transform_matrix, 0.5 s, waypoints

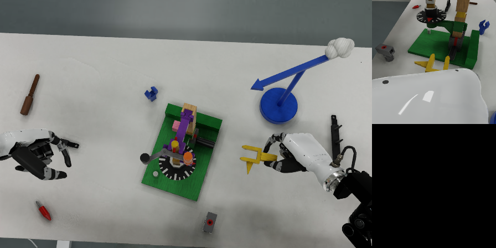R 393 -161 92, -8 85 -52, 100 8 -1, 18, tips -42 133 182, -43 173 195, -48 131 147, -67 136 137, -87 143 129. L 316 245 225, -38 -78 -49, 79 1 -61, 22, tips 18 112 196, 17 170 199, 28 130 154, 49 134 148, 71 139 144. Camera 195 9 956, 30 2 -96, 6 -100 0
right matrix: -0.038 0.996 -0.076 0.393 0.518 0.084 0.851 -0.161 0.854 -0.007 -0.520 0.092; gripper: 0.018; thumb: -0.042 0.133 0.182; index: -0.043 0.173 0.195; middle: -0.048 0.131 0.147; ring: -0.067 0.136 0.137; little: -0.087 0.143 0.129
left matrix: -0.484 0.789 -0.378 0.316 0.622 0.006 -0.783 0.245 -0.616 -0.614 -0.494 0.225; gripper: 0.022; thumb: 0.018 0.112 0.196; index: 0.017 0.170 0.199; middle: 0.028 0.130 0.154; ring: 0.049 0.134 0.148; little: 0.071 0.139 0.144

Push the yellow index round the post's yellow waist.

right matrix: 0.023 1.000 -0.005 0.425 0.536 -0.008 0.844 -0.061 0.844 -0.023 -0.536 0.123; gripper: 0.000; index: -0.043 0.172 0.195
left matrix: -0.485 0.789 -0.378 0.316 0.621 0.006 -0.784 0.245 -0.616 -0.614 -0.493 0.225; gripper: 0.020; thumb: 0.018 0.113 0.196; index: 0.017 0.171 0.199
